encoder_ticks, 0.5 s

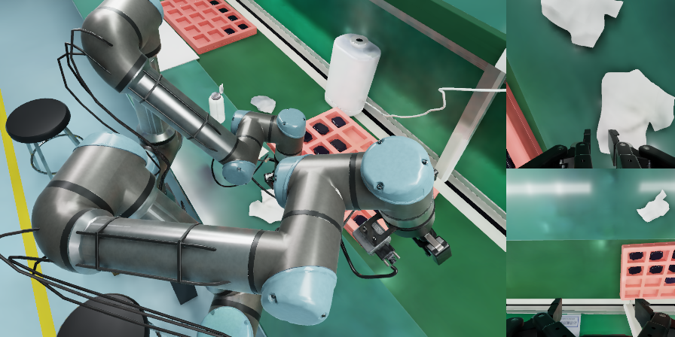R joints 44 -127 110 -95 -71 -41, 370 -326 417, 48 -2 -88, 2 100 -2, 87. L joints 46 -88 131 -133 -90 -110, 383 74 54, 0 0 -100, -92 40 0, 24. Camera -53 -460 1011, 32 54 -78, 86 -51 0
2547,601,3304,969,1242,1579,87,2571,1047,3536,534,1024,791,24

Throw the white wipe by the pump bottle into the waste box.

2547,601,3304,969,1242,1579,87,2571,1085,3559,473,1024,785,0
